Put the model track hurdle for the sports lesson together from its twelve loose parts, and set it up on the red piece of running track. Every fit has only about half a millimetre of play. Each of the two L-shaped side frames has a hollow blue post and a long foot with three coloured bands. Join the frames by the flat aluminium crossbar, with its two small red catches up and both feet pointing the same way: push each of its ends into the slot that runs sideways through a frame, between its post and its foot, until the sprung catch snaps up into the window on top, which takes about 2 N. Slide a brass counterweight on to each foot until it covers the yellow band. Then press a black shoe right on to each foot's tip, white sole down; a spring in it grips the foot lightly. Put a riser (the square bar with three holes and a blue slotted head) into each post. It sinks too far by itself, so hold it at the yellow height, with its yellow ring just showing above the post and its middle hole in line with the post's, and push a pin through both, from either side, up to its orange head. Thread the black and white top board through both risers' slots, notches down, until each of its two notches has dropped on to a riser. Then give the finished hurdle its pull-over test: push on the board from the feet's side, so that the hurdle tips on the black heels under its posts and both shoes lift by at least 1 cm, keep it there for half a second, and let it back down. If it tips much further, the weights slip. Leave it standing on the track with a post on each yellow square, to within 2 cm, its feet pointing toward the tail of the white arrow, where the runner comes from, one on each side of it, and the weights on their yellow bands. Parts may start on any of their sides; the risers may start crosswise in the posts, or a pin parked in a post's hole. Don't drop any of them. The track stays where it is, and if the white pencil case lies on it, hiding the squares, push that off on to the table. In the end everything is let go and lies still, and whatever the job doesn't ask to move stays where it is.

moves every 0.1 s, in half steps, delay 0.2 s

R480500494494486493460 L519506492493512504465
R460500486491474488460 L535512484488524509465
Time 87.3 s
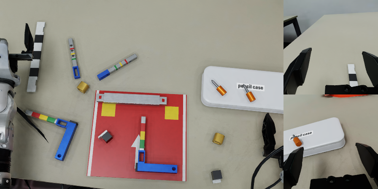C570 R576662297508524597597522486083e545646217 L432646345495499600598518505083e436643251

R443502482488462482473 L551512478484534510479
R439502483488460482492 L554510478482536510500
R439500483486460483500 L554510478482536510500
R439502483486462485500 L554512478482536510500
R438502481486462485500 L554514476482536510500
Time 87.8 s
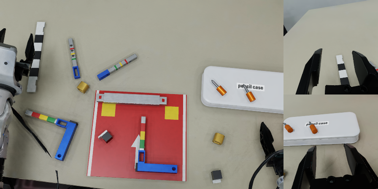C570 R567661294491531595599511506043e548644213 L441649341513509599596524485049e432643248

R440504481486462483500 L552516474480536511500
R442504478486462483500 L552516474480536511500
R442504478486462483500 L550516475480536511500
R442504478486462483500 L549516473480536511500
R444504478486462483500 L549516473482534510500
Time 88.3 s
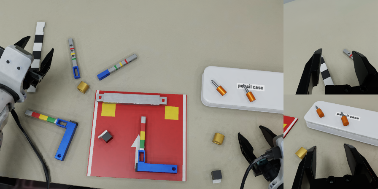C570 R554661290469542585594500534043e551640210 L453653335538525589585528456049e428640247

R444506478486462483500 L550514475482534510500
R446504477486462483500 L550514475482534510500
R446504479486462483500 L546514475480534511500
R446504477486464483500 L547514473480534511500
R446506477486464483500 L545516473480534511500
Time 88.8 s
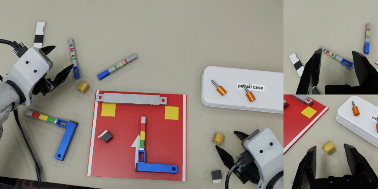C570 R541662286452555568579493561043e556636211 L464657328557540571567526431049e425637250

R446506477486464483500 L545518473480534511500
R448506477486464483500 L541518474480534511500
R447506475486464483500 L539520475478532511500
R449506474486464483500 L539520475478532511500
R449506474483464481500 L539520475478532513500
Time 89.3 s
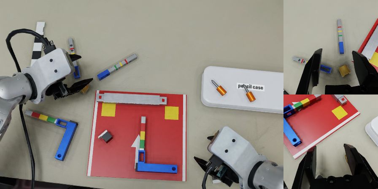C570 R528662282443567548557490582043e559632216 L475660321570553547543520412049e425633257

R449508474483464481500 L537520475480532513500
R451510474483464481500 L537520475480532513500
R455512475484468483500 L534518476480528513500
R462510478486472485500 L531514481484524510500
R469508482489478486500 L523512485486520509500
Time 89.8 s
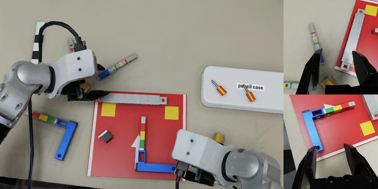C570 R516662277443578524529492595043e560629226 L485663314574564519517509402049e429630265

R483506489492488492500 L513508493491512506500
R486504493492490494500 L511504495495510503500
R487502495495490495500 L512502497494508501500
R483500498497490495500 L514498499494508501500
R485502497497492495500 L512498499497508503500
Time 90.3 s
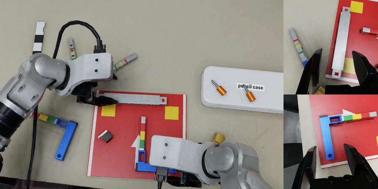C570 R510663273446584509514497599043e559628234 L489666309572569503503501400049e434629270

R485500497497490495500 L512498499497508503500
R487500497497490495500 L514498499497510503500
R490500500497494495500 L511498502496506501500
R497500503 L505498503
R499500506 L499496506
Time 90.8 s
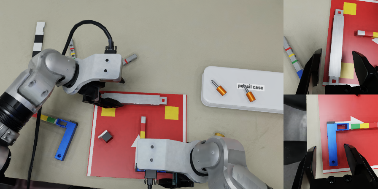C570 R506663271449586502504500600043e557628238 L492667307570571494495497400049e437628272

R502498508 L500492508
R502498508 L502492508
R502498508 L502492508
R501498506 L501492506
R501498506 L499494506
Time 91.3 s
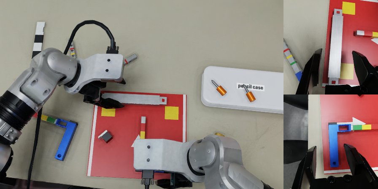C570 R506664271450587501504501600043e557628239 L493667307570571493494496400049e438628272

R501498504 L501496504
hold
hold
hold
R495514503 L505512497502502502500
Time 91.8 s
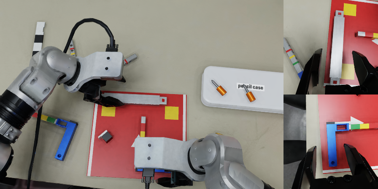C570 R506663272450587502505501600043e557628240 L493666308570571494495496400049e438627273

R491526506500502500500 L509522494502504502500
R491532506 L511530493502506502500
R494532501 L509532494
R494526499 L507528494
R493524497 L507522496
R493520497 L507520496
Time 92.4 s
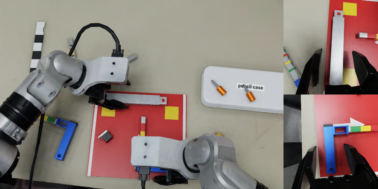C570 R504668273450587503506500600043e555630240 L495670307570571493492498400049e440629272

R495520497 L505522497
R493520497 L505520497
R495516497 L503514497
R497510495 L503510497
R499506494500500500460 L502506498500500502460
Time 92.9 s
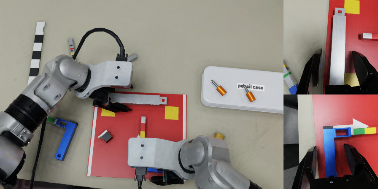C570 R503671274450587503506500600043e554632240 L496674307570571493492498400049e442630272

R499504494500500500460 L502504498500502502460
R499504496500500500472 L502504498500502502466
R499502496500500500486 L501504496498502500480
R499502496500500500486 L500504498498500500480
R499502496500500500486 L500502498498500500480
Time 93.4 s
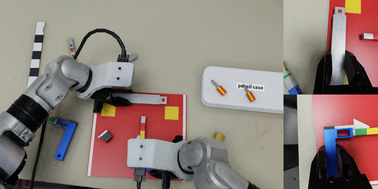C570 R503672274450587503506500600016e554632239 L497674307569572493492498400022e442630272

R499502496
hold
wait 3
R502484498 L498482500504500499490
R502464498496500501490 L498462500508500500490
R499454494493506514490 L497454505526502496490
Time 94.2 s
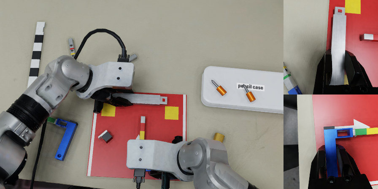C570 R503672273450587504506499600016e554632239 L497674307569572493492498400022e442630272

R495450495493514524490 L500452510539502493490
R494458491489518533490 L498456517547502491490
R492460494489520533490 L499456521552502493490
R494462499491520535490 L499458521553502490490
R495464503491520535490 L499458521555504490490
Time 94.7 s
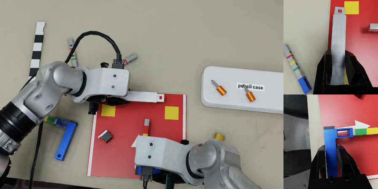C570 R503665270440580501514509599016e555632236 L495669308570572506492516402022e436630269

R496464509491520535490 L497456521556504492490
R497464515491520535490 L497456521554504492490
R499466521489518535490 L496456519554502492490
R499466523489518535490 L496456519554502492490
R499466525489520535490 L494456518556502492490
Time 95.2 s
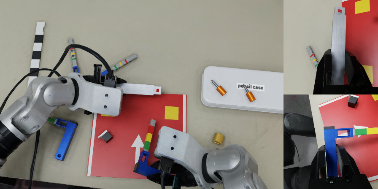C570 R502660270423564505525524594016e555636230 L493665312572563529492549413022e430632263

R499466525490520537490 L494458518556504492490
R500466529490520537490 L493458516554504492490
R503468530487520536490 L493458516554504494490
R503466532487520536490 L491460516552502494490
R503468532487520536490 L491462514552502494490
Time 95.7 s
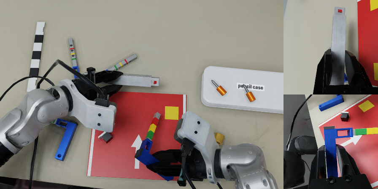C570 R503655275411544512531540586016e552639228 L492660316575546548494577436022e426633259

R504468534487520536490 L489464515552502494490
R504468534487520536490 L487466513552502494490
R504468538487520536490 L489466513552502494490
R505466540487520536490 L488468511550502495490
R506466544489520535490 L490468508550502495490
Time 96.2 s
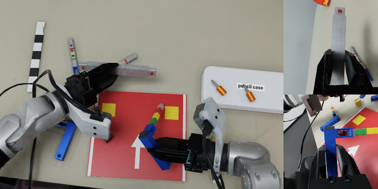C570 R503650282405523522532557576016e548642229 L490654320577523560496595468022e425633257

R506464546489518535490 L489470507550502493490
R507464550489518535490 L491472506548502493490
R507466552487518536490 L491472506548502495490
R509466557487520536490 L493470506548502495490
R510466563487520536490 L493472506550502495490
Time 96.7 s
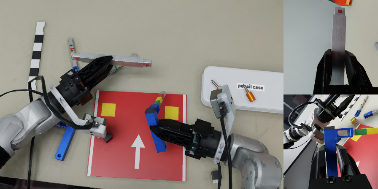C570 R505645291407503535526572564016e544644233 L488647323577498564500600503022e426634257

R510466563489518533490 L493474506546502496490
R509470557492516528490 L493478506540502497490
R507474550493512524490 L493482504533502499490
R503480532498506517490 L494488501520500498490
R502480526501506512490 L500490500514500499490
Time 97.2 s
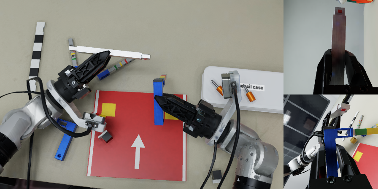C570 R507641304414487549518583552016e539643240 L487642325578476558503594535022e430635260

R499478525501504512490 L506488499512500497490
R498474527503504512490 L508490498510500498490
R499476525503504512490 L506490499510500498490
R499478521502504510490 L506490501510502498490
R499478521502504510490 L506490501510502498490
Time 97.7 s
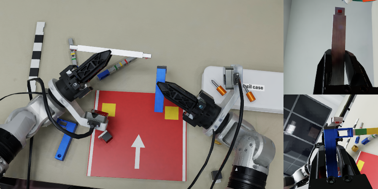C570 R508640309418482554513587548016e537642244 L488640325578471556503590543022e431635261

R499478521502504510490 L506492499508500498490
R498478519504502509490 L504492499506500499490
R496478511506500507490 L502492500
R495480507505500503490 L502492498
R495480503507498503490 L500492498
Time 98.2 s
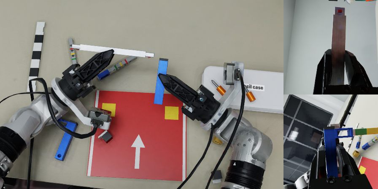C570 R509640313421480558510589545016e536641246 L489640326578468554504588546022e433636262

R495480503507498503490 L500492500
R494482501507498503490 L500492500
R494480501506498501490 L500494500
R494484501506498501490
R496490501
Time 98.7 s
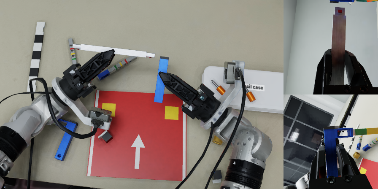C570 R509639313421478558509588546016e536641246 L490639325578467554504588547022e433636262

R498496500
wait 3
L502506498
L503512495498504498490
L503518493496504499490
L503518495
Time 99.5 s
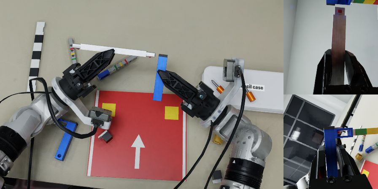C570 R508637313421477557509587548016e536641247 L490639325578466553505588548022e433636262

L505512495
L505510497
L505508497
L505508497
L508506498
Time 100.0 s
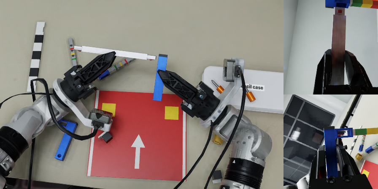C570 R508637313421477557509587548016e536641247 L490640325578467552506588547022e434636262

L514506497
L512506497
L507506496
L503504497
L504504499
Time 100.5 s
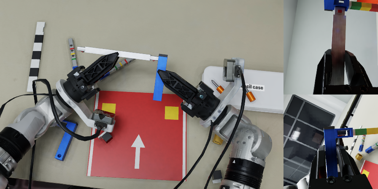C570 R508637313421477557509587548016e536641247 L492640324578467553506588546022e434636262

L503504497
L503506497
L502504500
hold
hold
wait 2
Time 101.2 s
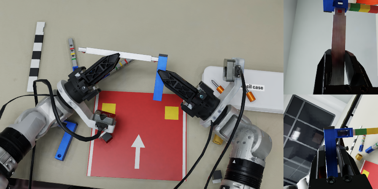C570 R508637313421477557509587548016e536641247 L492641324579467553506589546022e435637262

R498500500 L506500499
R498500498 L510500498500502500490
R496498499500498500490 L516498497
R496498499 L518498496500504500490
R496500499 L515500495
R494498499 L517498494
R493498497 L519498494
R493498497 L519498492
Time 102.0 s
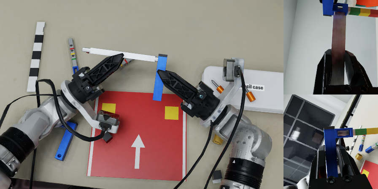C570 R508637313421477557509587548016e536641247 L494641324579467552507589546022e436637262

R493498497500498502490 L513498493
R491500498 L513498493500506500490
R496500499 L507500496500504502490
R502502500500500502490 L500502500500500502490
hold
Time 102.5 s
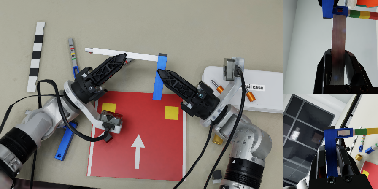C570 R508637313421477557509587548016e536641247 L496641324579467552506589546022e436637262

hold
hold
hold
R498500498500498500515
R500500500500500500515 L500500500
R516506488500500500512
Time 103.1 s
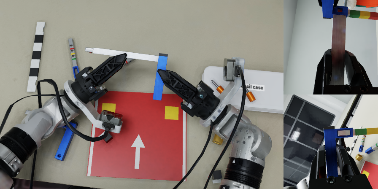C570 R508637313421476557509587548017e536641247 L496641324579467552506589546022e436637262

R532512477 L498496500
R544514470501500487500 L498496500
R543510472507502478500 L500496500
R538506477511502467505 L494500493486500501490
R531508481514502460505 L490506484468500503490
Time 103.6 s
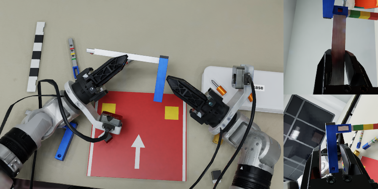C570 R513638310420478556511586549029e539641244 L496641324580469552505589546022e435637262

R532506487515504458500 L489508478458500503490
R530506487515504458500 L494502475455500502490
R528506490515504458500 L493502477456500504490
R528504490515504456500 L490502476456500504490
R526506488517504457500 L492504475456500504490
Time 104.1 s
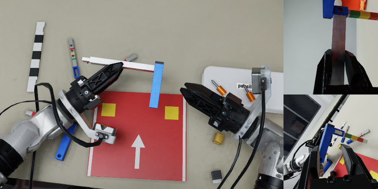C570 R520639306417495556535574558034e546640240 L493645319580486559501598522022e429637256

R526506488517504457500 L492506475456500504490
R524506488517504457500 L490506476456500504490
R524504488517502455500 L487508478456500504490
R520504487517500457500 L488508476454500504490
R515504486519498457500 L488508476454500506490
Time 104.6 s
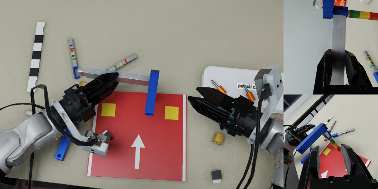C570 R524639303418514556554552566034e551638236 L491648313580510560496599488022e423634251

R507504484519496459500 L488508474454498506490
R502504483519492459500 L488510474454498506490
R494504483520488461500 L486512474454498504490
R488504482518486461500 L486512474454500506490
R478506482519482465500 L486512474454498506490
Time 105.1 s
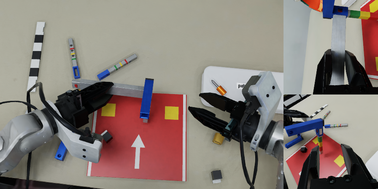C570 R524639299421530554561525575034e554636233 L488651307578534553492589456022e419631249

R476508485519480465500 L486512472454498506490
R471510488517476467500 L486512472454498506490
R468510493517476467500 L486512474452500507490
R462512496518474469500 L486512474452500507490
R460514497518472471500 L486512474454500506490
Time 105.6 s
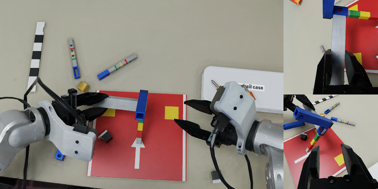C570 R516640294421542543548501587034e556634233 L485654300575553539489569428022e417628250

R463514498515474474500 L486512474457498508490
R467512499514478478500 L487510478462498506490
R476512501511484483500 L488508482468498505490
R489508505508492490500 L492506490480500502490
R491504506506494490500 L492506494484500503490
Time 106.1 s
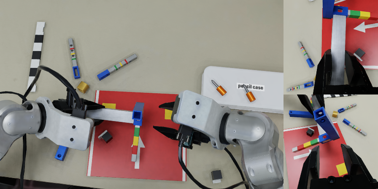C570 R505643292421553531526484595034e555632238 L483656293573566520486542410022e417626252

R494502508506494490500 L491506496486498503490
R494502508508494490500 L490506494484498503490
R494504508506496492500 L490506492484498503490
R494502508506496492500 L488506494484498503490
R492502508508494492500 L488506494484500503490
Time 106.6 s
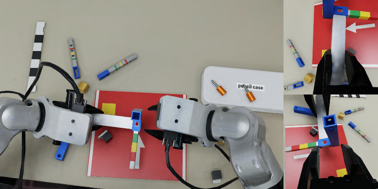C570 R501644291422557525516479597034e554631241 L482657291572569512486531406022e417625254

R498502509507498494500 L491504498490500502490
R504500509 L494502501
R509496512 L494502501
R509496512 L495502503
R509496512 L495502503
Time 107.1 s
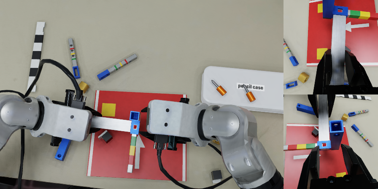C570 R499645291423560522510477597034e553631242 L481657289571570507485524404022e417625255

R508496510 L497502503
R506496509
R506496507
R503500503
hold
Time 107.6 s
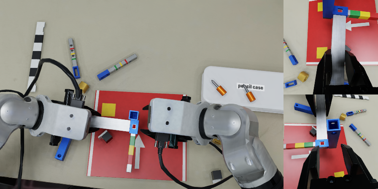C570 R499644292423559524511475596034e553631242 L481657290571570506485523404022e417625255

hold
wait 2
R491506506504500499500
R482510512508502500500
R482512512508502500500
R485512507
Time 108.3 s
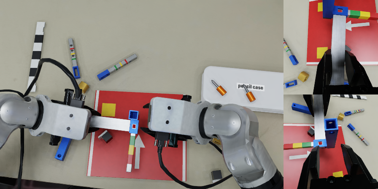C570 R499645293423559526513474596034e553631243 L481657290571570506485523404022e417625255

R487512505
R484512503
R486512503
R490508502
R488506503
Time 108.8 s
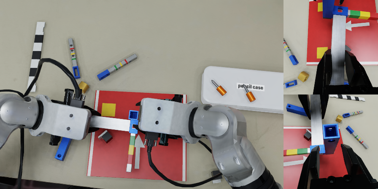C570 R496647294424558529514471595034e550633243 L481657290571570506485523404022e417625255

R486508503
R488506503
R494502501
hold
R498498500500498500467
